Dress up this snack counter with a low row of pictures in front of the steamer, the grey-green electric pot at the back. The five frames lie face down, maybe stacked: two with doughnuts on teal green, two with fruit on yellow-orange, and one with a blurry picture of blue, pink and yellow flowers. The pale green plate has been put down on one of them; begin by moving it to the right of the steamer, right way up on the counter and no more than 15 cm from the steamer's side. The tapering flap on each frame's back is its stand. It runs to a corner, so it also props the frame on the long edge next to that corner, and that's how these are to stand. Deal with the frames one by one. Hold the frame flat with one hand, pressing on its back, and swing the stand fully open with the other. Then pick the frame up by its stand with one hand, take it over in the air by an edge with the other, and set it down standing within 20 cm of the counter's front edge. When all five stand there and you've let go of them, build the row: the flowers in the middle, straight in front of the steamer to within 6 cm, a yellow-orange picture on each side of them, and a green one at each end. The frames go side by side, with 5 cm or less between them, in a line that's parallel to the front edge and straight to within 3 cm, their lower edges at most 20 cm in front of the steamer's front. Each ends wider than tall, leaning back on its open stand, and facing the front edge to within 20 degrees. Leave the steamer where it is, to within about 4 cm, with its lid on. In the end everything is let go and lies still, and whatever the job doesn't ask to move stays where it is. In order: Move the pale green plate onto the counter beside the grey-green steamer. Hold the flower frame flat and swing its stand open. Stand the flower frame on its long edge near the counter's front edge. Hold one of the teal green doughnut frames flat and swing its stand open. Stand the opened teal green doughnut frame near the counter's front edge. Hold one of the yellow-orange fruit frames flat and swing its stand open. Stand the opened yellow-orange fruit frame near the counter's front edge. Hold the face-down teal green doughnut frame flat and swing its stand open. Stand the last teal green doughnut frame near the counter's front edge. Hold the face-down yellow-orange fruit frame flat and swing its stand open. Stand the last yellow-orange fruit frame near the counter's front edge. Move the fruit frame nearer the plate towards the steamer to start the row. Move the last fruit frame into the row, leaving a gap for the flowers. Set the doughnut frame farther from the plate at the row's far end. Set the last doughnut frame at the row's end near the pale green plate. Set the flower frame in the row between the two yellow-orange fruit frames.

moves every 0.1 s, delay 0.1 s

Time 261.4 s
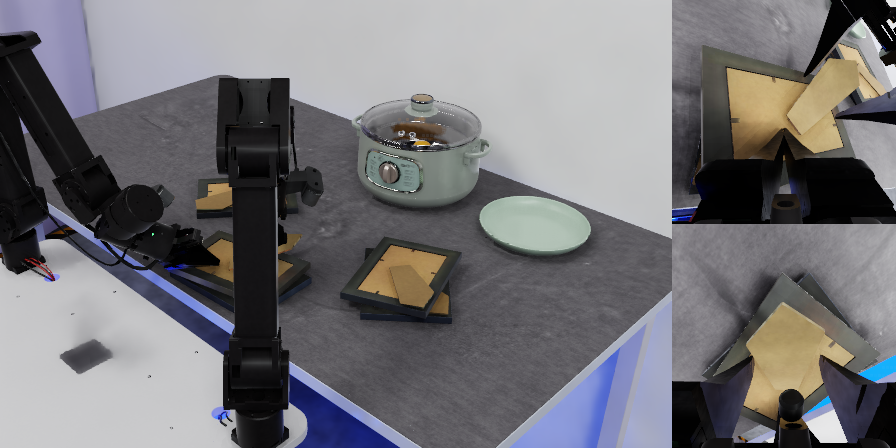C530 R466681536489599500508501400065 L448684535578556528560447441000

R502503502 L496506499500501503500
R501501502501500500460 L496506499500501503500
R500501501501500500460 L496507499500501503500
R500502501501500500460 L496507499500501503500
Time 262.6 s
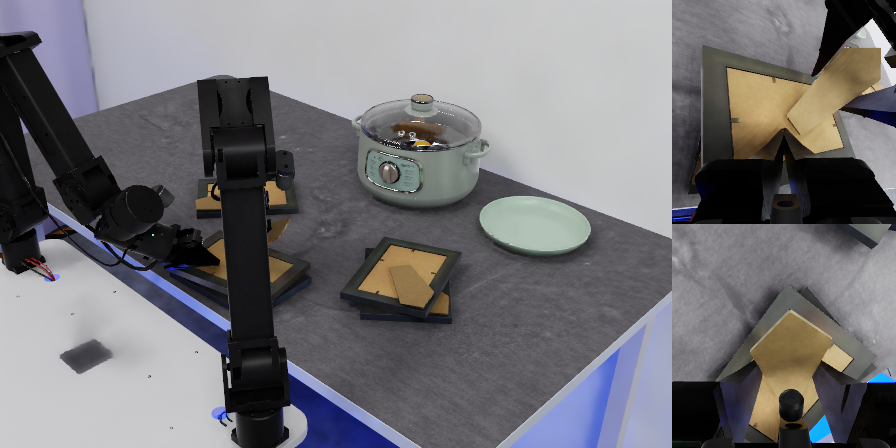C530 R465678537524597504509502400047 L448684535578556529560447441000

R496493499502501482490 L496507499500502503500
R498497499501501490490 L496506499500502503500
R499498498501501496490 L496507499500502504500
R498498498 L496507499500502504500
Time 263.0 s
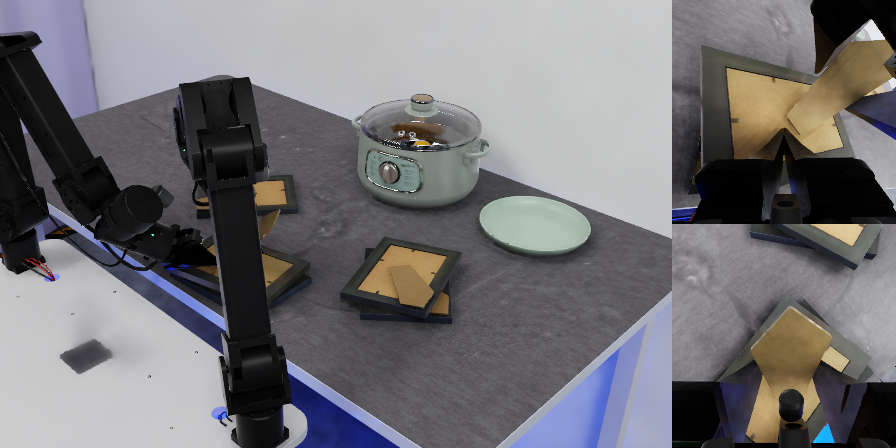C530 R464676537543590505510501401047 L448684535578556528560446441000

R498498499 L495507499500501504500
R498498499 L496507499500501504500
R498498499 L496507499500501504500
R498498499 L495507499500501503500
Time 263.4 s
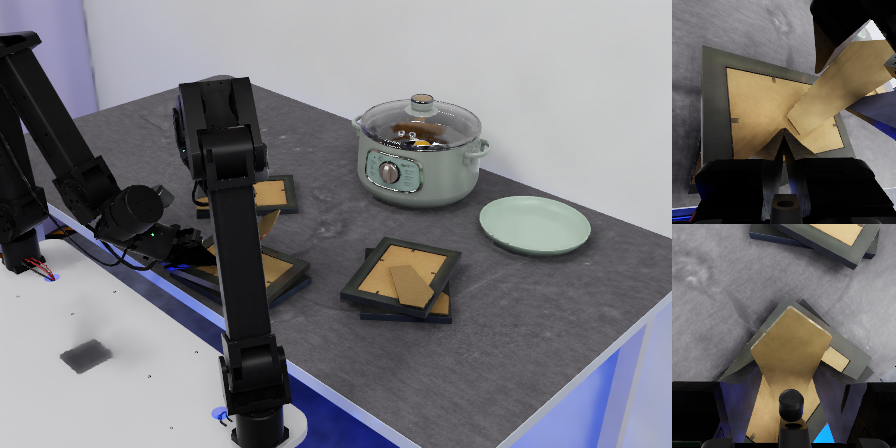C530 R464676537543590505509501400047 L448684535578556528560447440000

R498499499 L496507499500501503500
R498499500 L496507500500501503500
R498499500 L496507500500501503500
R498499500 L496506500500501503500
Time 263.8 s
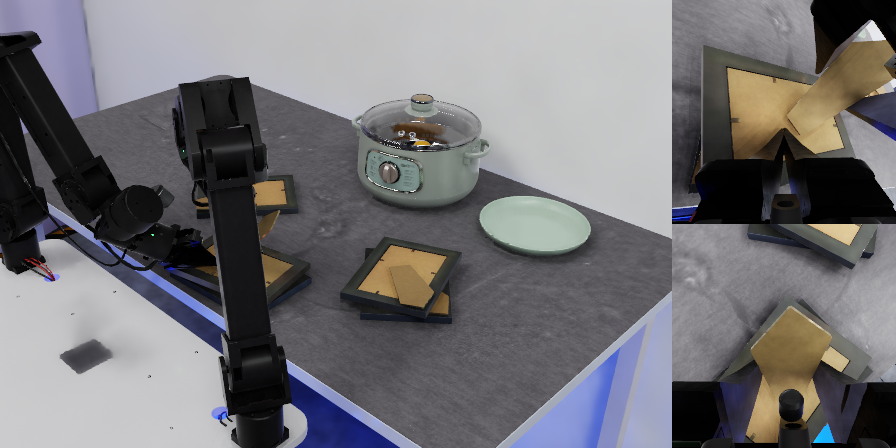C530 R464676536543590505509502400047 L448684535578556528560447440000

L496506500500501503500
L496507500500501503500
L496507500500501504500
L496507499500501503500
L496507500500501503500
L490497493499501503500
L484487485499501503500
R502492501 L495475480492499494500
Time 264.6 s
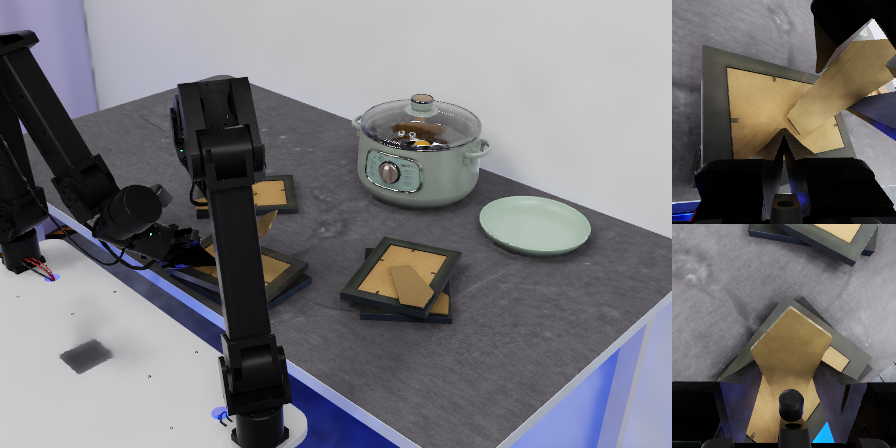C530 R462676536542591505510501401047 L445684534576558528561449440000

R508485502 L514462479484495483500
R514472504503499494490 L533456482478491474516
R520464505506496490490 L542455484475490470516
R534463508511491482490 L548456486475490469530
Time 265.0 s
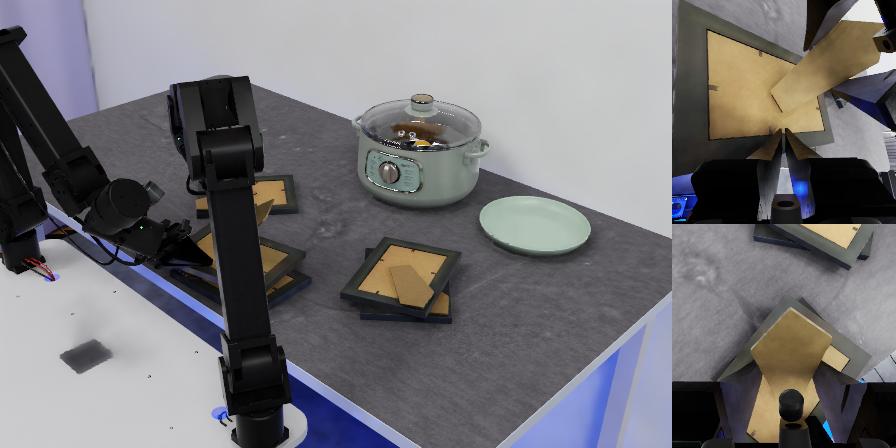C530 R463669536542590508511503401047 L448677526582554520556433451009

R544465512515487477490 L551457487476490469520
R553460514518487476490 L556455487481488468529
R557453514518488477490 L561452489485486467519
R557451510512496491490 L562448493493483469521
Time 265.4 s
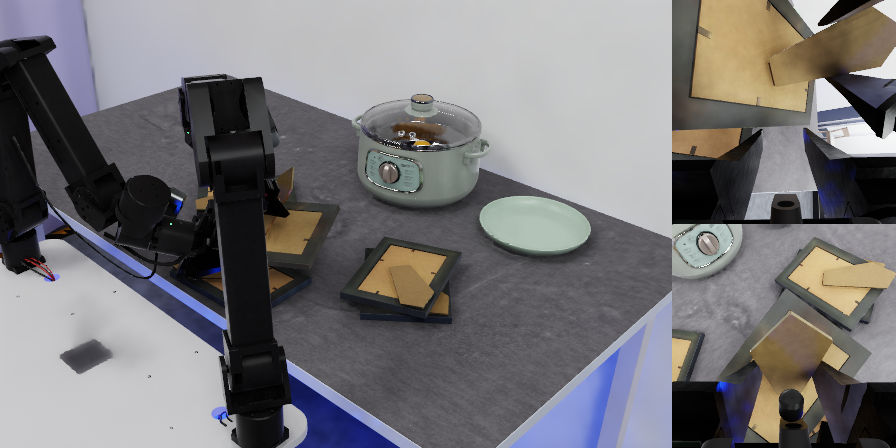C530 R477656538558576530529515405047 L466668520593532518536410474045

R554453507506502505490 L559450497499481473512
R544466504500507518490 L546458500503483479507
R533478502496508524490 L533466503503486484500
R521490501495507522490 L516476506501490489500
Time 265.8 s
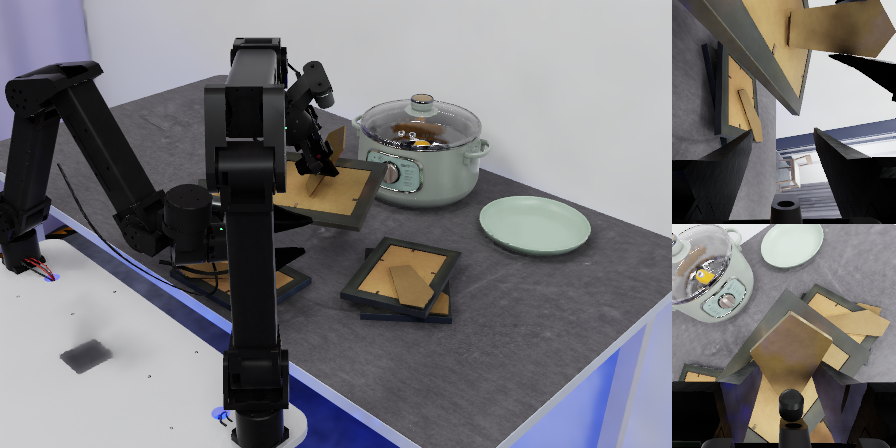C530 R495639539551579533523525406047 L487657515595508531516404478061

R515495499495506517490 L505481506499493492500
R508498501498503509490 L499485506498495494500
R505500502500502504490 L499485506498495495500
R503500504 L499486506498495495500
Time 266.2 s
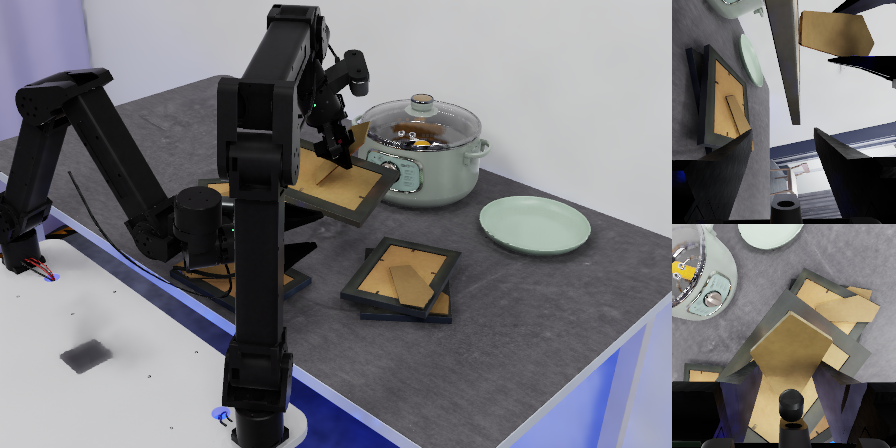C530 R499637538537589526513522403047 L490656515594504535513404476062

R504499505 L499486506498495495500
R505500505 L499489504498497495500
R505500505 L499493502499499497500
R504500504 L500496501
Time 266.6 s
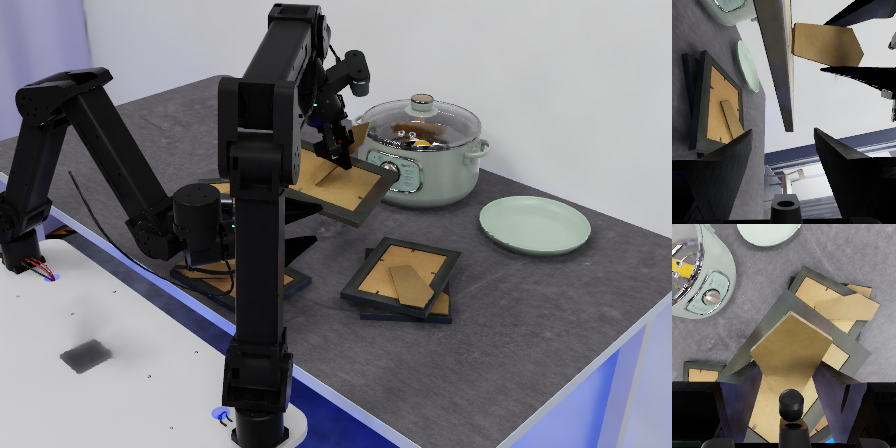C530 R500637538536590525513522403047 L490653516593501538510403478062

R502500503
hold
hold
hold
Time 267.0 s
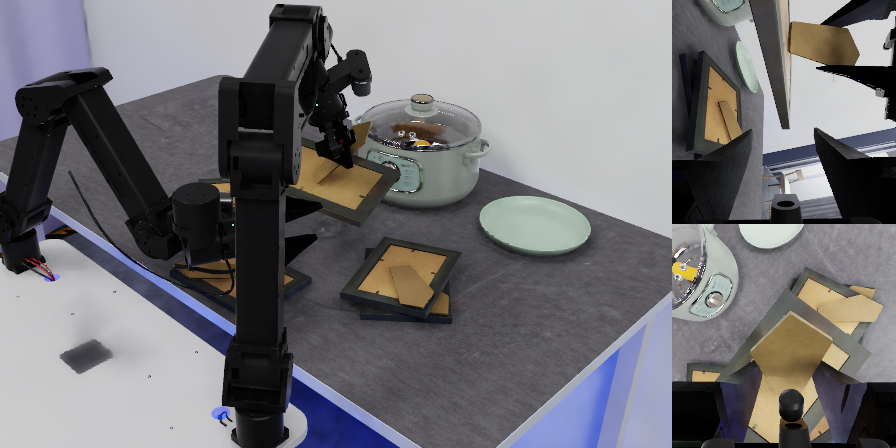C530 R500637539536589526513523404047 L490652517593500538509403478062

hold
L505501504501501495500
L510503508502502491500
L516503514502503491495
L520500515502503494495
L518496512501502496486
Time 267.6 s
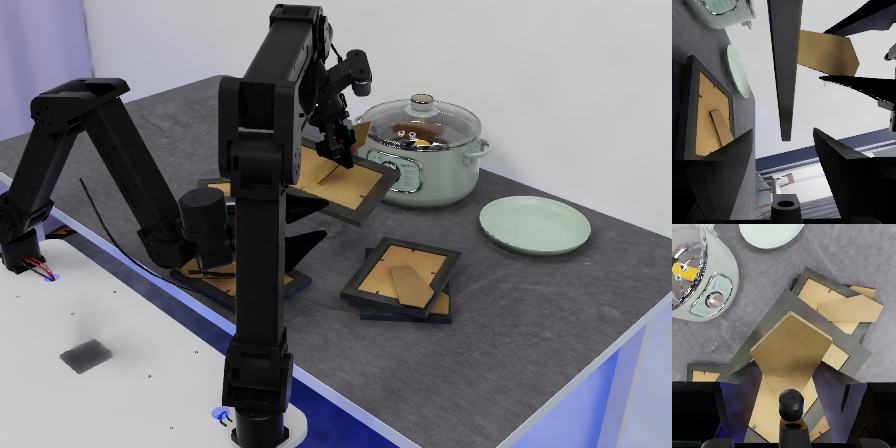C530 R500637539536589526513523404047 L494653521592492538501403477059

L514498507501502499489
L508501502501502500460
L505504498501502501460
L503506498501502502466
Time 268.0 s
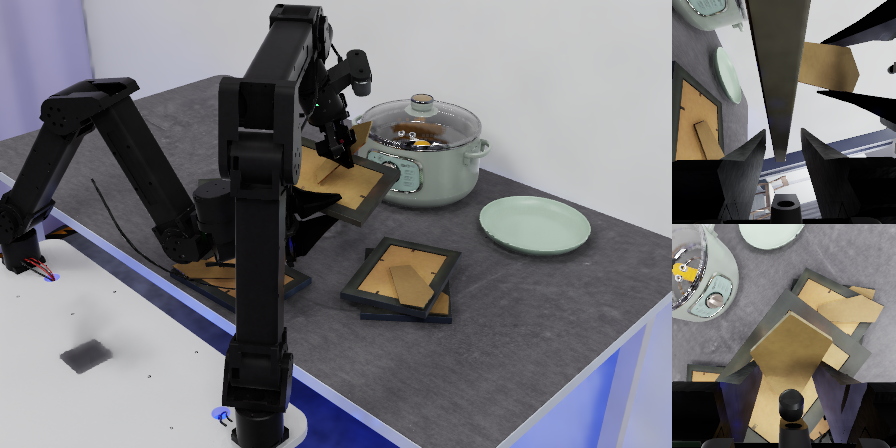C530 R500637539537589526513523404047 L498651525592488538497403477025

L502504498501502501485
L502503497500502501488
L502503497500502501488
L502503497500502501488
L501503497
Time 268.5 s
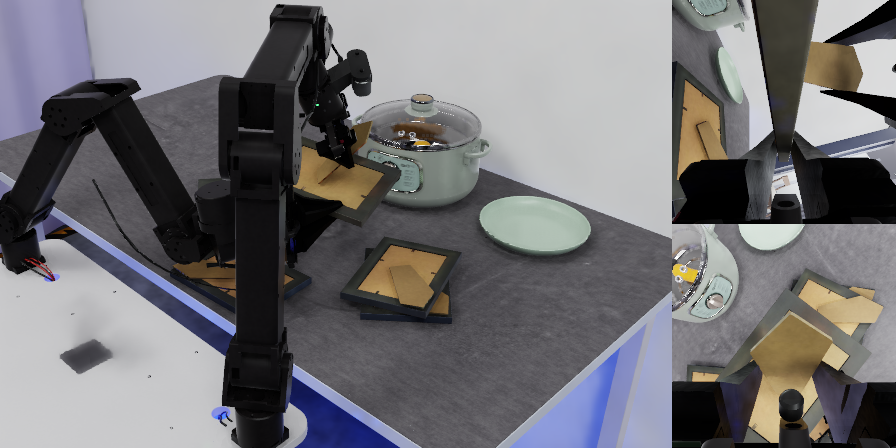C530 R500637539537589526512523404047 L498651525592489537498403476013

L501503497
L501502497
L501502498
L501502498
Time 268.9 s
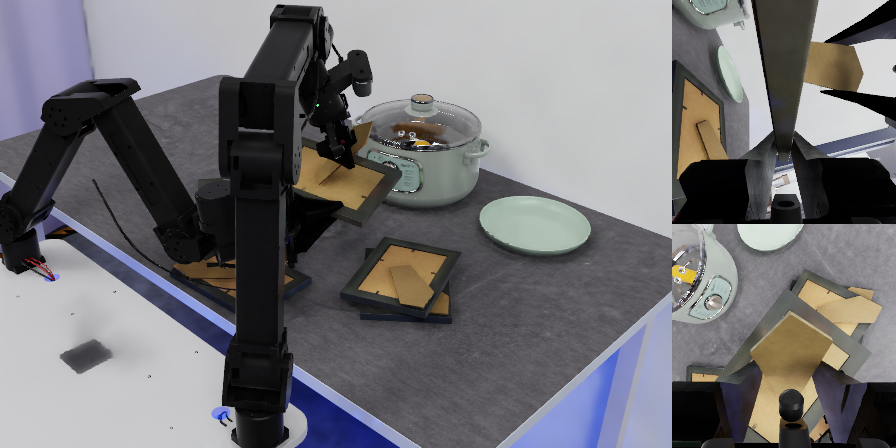C530 R501637539537589526512523403047 L499651525592489537498403477013

L501502498
R498499501 L500501499
L500501499
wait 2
R499499500500499500534
R499499500500499500534
R499499500500500500529
R501503498499500499509 L499492503499498497490
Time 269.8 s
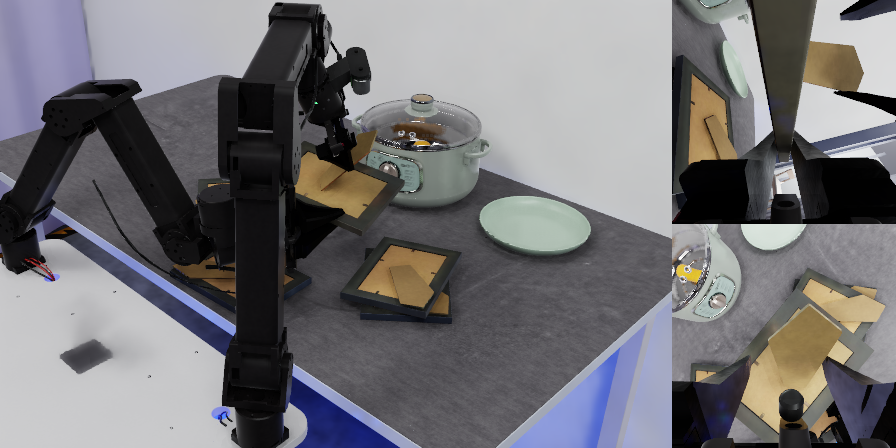C530 R500636540536589528513525404075 L499654524594492534501403475013

R502504498 L499490504499497496490
R502503498 L499491503499498497490
R502502498 L499494503
R499495496 L499497502
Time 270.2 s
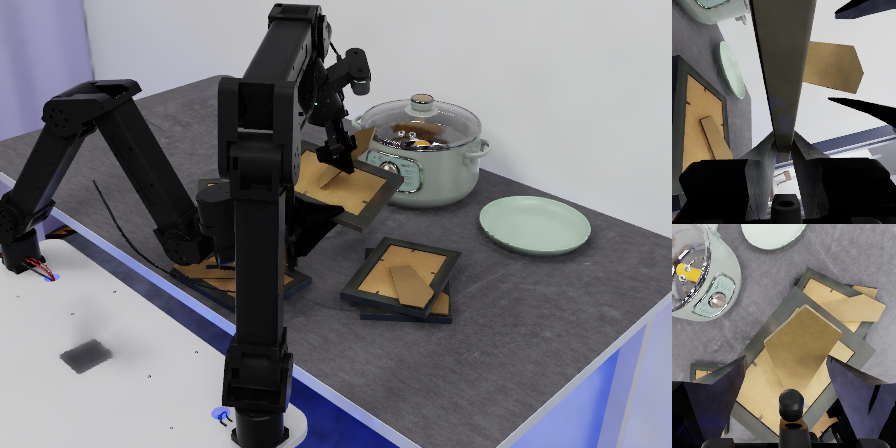C530 R500636540537589528513525404080 L499653524593490535499403476013

R495487495 L499498502
R490477492 L497498503494499501490
R487474489 L495500503488499503490
R492482491 L492501505479499506490
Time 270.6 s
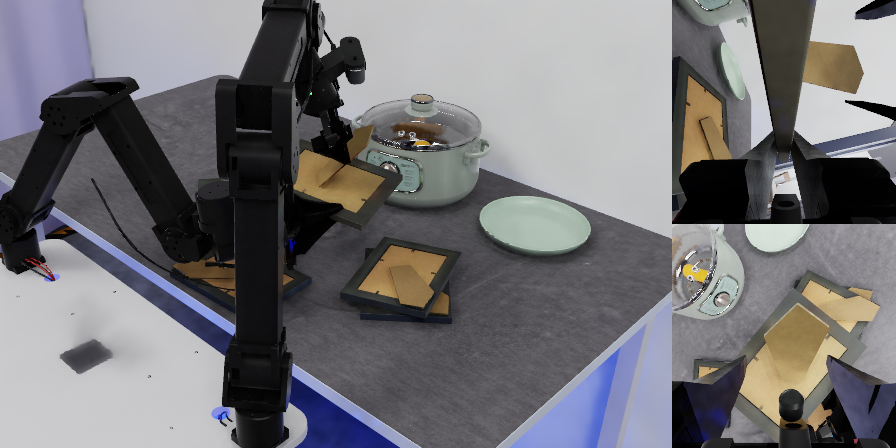C530 R497630538537588528514525404080 L498652525593492536499402480013

R497491494 L490505505474500509490
R501499497 L486507508470499511490
L483509510469499511490
L476511518469498513490
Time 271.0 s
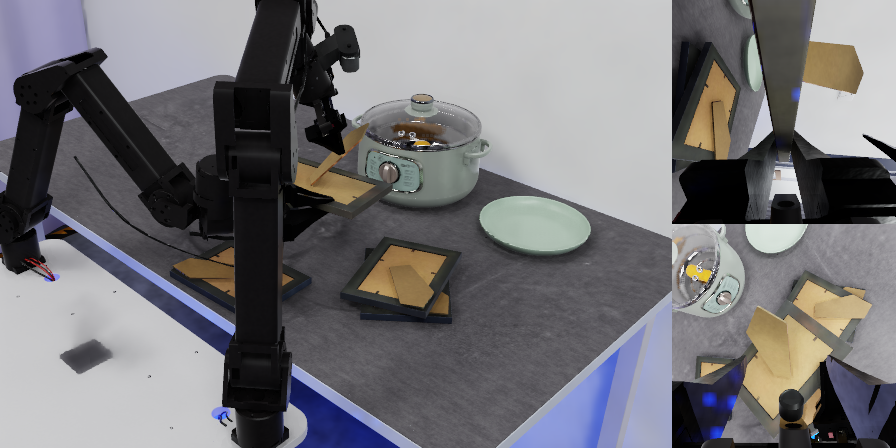C530 R496627537537589527514524404080 L494650527593512536509401511013

L470511525469497515490
L460510534471495517490
L452509540473495518490
L444509543474496518490
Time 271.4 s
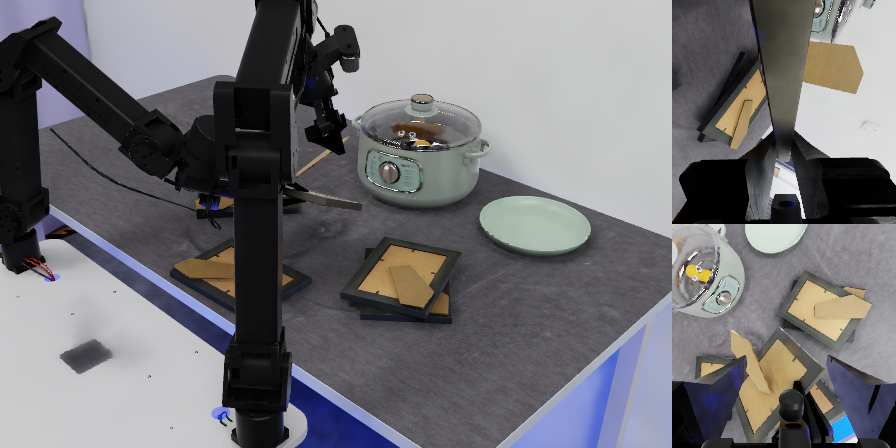C530 R496627537537589527514524404080 L482651537587541528526415545013

L441508541475497518490
L439507536474499518490
L437506532474500517490
L435505529473502517490
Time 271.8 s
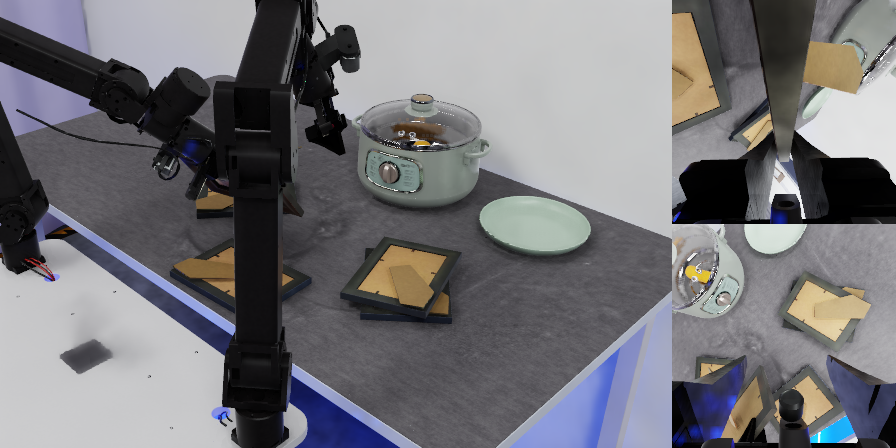C530 R496627536537589527513524404080 L461652553575565513540440569013

L435504527472503517490
L435503523471504517490
L435501521472504515490
L438502517473505514490
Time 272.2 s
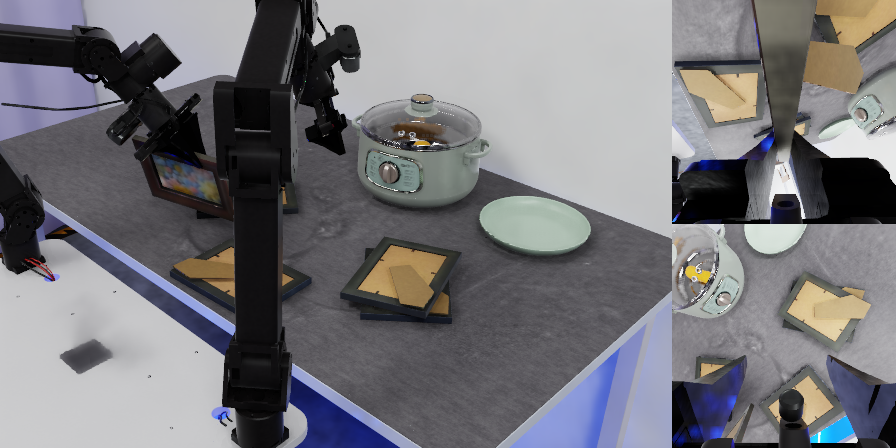C530 R496627536537589527513524404080 L438652567561578488549475584013

L441504514473505513490
L447510510475505512490
L451514506476505511490
L470517498484504506490
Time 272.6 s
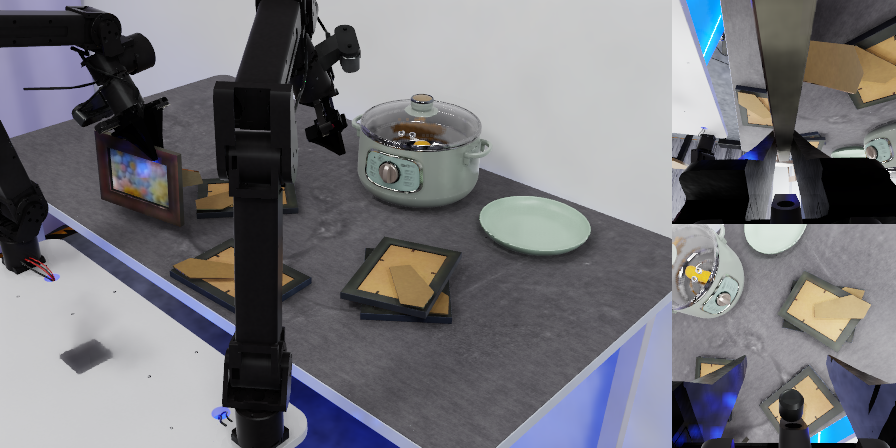C530 R496627536537589527513524404080 L418656576548580463553507585013

L487517492490502503490
L497515491494500501490
L499514494495499501490
L499507494495498501490
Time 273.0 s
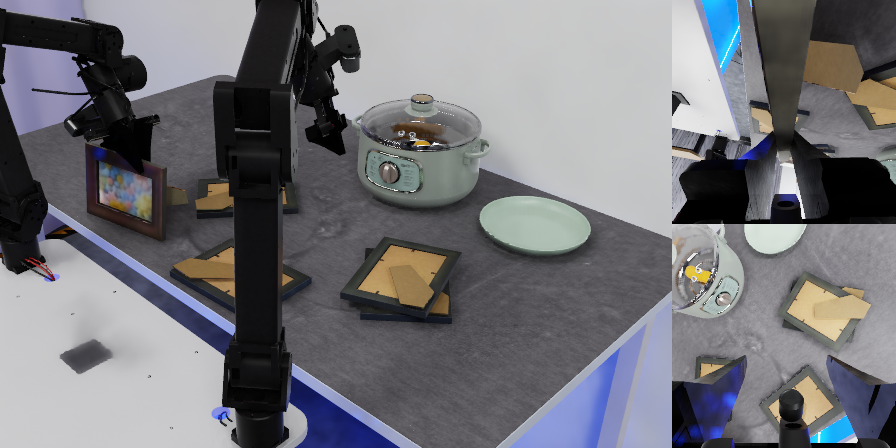C530 R496627536537589527513524404080 L413662577544578456555515582013

L498505494495498502490
L496505494496499504490
L495504495496499505490
L495504495496499505490
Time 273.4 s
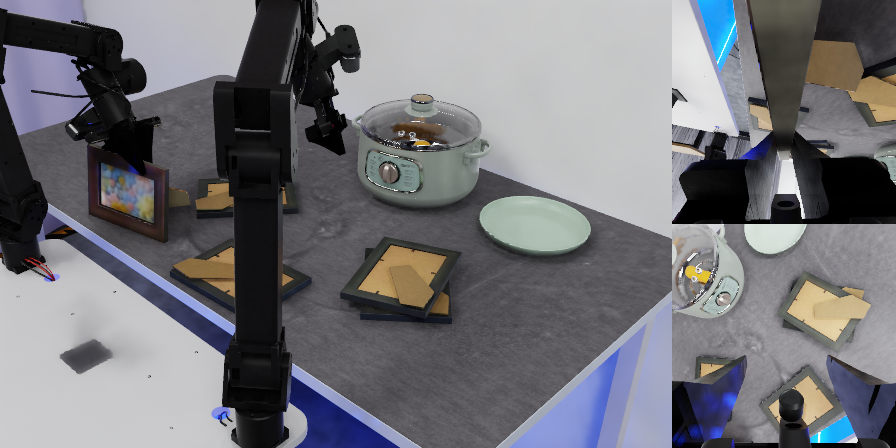C530 R496627536537589527513524404080 L414663577547576455555514582013

L495504495496499505490
L495504495497499504490
L495504495497500504490
L495504496497500504490
L495504496498500504490
L495504495498499504490
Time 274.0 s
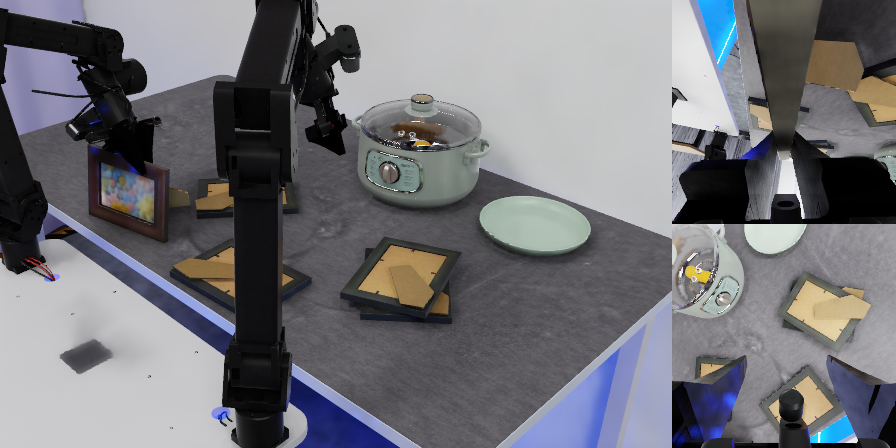C530 R496627536537589527513524404080 L414663577547576455555515582013

L495504496498499504490
L495504496497500504490
L495504496498500504490
L495504496498500504490
